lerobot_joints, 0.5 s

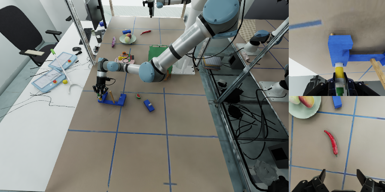R joints 82 -109 114 -92 136 0, 348 -746 201, -7 2 -100, 12 -99 -3, 88. L joints -56 -144 -43 -89 -87 62, 786 510 87, 12 70 -71, -98 18 0, 26. Camera 388 1115 996, 1 -56 -83, -100 -3 1
{"right_j1.pos": 82.5, "right_j2.pos": -109.2, "right_j3.pos": 114.3, "right_j4.pos": -92.2, "right_j5.pos": 136.0, "right_j6.pos": 0.4, "right_grip.pos": 100, "left_j1.pos": -55.6, "left_j2.pos": -143.7, "left_j3.pos": -43.3, "left_j4.pos": -88.8, "left_j5.pos": -86.5, "left_j6.pos": 61.7, "left_grip.pos": 29}

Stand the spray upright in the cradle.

{"right_j1.pos": 82.5, "right_j2.pos": -109.2, "right_j3.pos": 114.3, "right_j4.pos": -92.2, "right_j5.pos": 136.0, "right_j6.pos": 0.4, "right_grip.pos": 100, "left_j1.pos": -55.1, "left_j2.pos": -144.0, "left_j3.pos": -42.1, "left_j4.pos": -89.6, "left_j5.pos": -86.4, "left_j6.pos": 61.3, "left_grip.pos": 0}
